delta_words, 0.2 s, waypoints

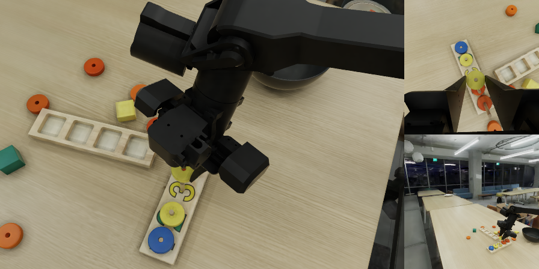R -27 474 185, -30 89 -33, -74 0 67, 33. Camera 549, -1 89 45, 100 1 0

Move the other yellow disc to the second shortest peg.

R left 5 down 3 near 14 ccw 2 close 6
